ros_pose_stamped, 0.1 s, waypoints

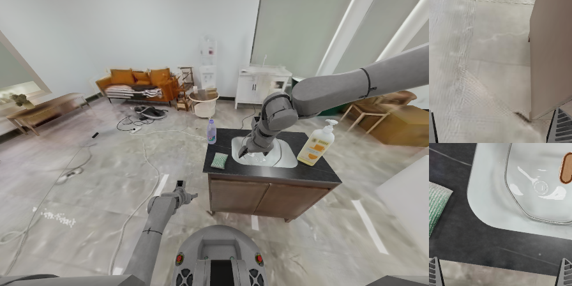R 484 -162 176, 38 -6 -92, 4 -100 8, 119. L 447 212 -183, 51 -3 -86, -1 -100 3, 119. Base. Camera 53 26 640, 75 0 -66, 0 -100 0
right_pose: {position: {x: 0.4837, y: -0.1625, z: 0.1756}, orientation: {x: 0.981, y: 0.027, z: 0.191, w: 0.034}}
right_gripper: {position: 0.1191}
left_pose: {position: {x: 0.4468, y: 0.2115, z: -0.1830}, orientation: {x: 0.964, y: -0.002, z: 0.264, w: 0.016}}
left_gripper: {position: 0.1189}
base: {forward: 0.0000, left: 0.0000, turn_left: 0.000}

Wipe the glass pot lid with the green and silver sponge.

right_pose: {position: {x: 0.4837, y: -0.1625, z: 0.1756}, orientation: {x: 0.981, y: 0.027, z: 0.191, w: 0.035}}
left_pose: {position: {x: 0.4469, y: 0.2115, z: -0.1828}, orientation: {x: 0.964, y: -0.002, z: 0.264, w: 0.016}}
base: {forward: 0.0049, left: -0.0014, turn_left: 0.002}
